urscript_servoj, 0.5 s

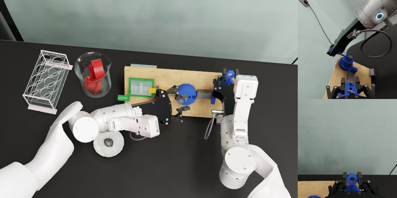R joints 56 38 -76 -82 70 -4 -41, 676 -170 197, 98 4 -17, 4 -100 0, 22. L joints -57 16 73 -48 -19 -28 -23, 605 -62 156, 42 -89 -18, -77 -24 -59, 23. Camera 192 -28 1007, 44 6 -90, 13 -99 0
servoj([0.9711, 0.6563, -1.3291, -1.4245, 1.2187, -0.0722, -0.7200]) # right
rq_move(175) # right
servoj([-1.0014, 0.2866, 1.2720, -0.8339, -0.3308, -0.4806, -0.3955]) # left
rq_move(174) # left

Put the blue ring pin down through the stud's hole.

servoj([0.9653, 0.6584, -1.3306, -1.4267, 1.2166, -0.0756, -0.7197]) # right
rq_move(216) # right
rq_move(171) # left
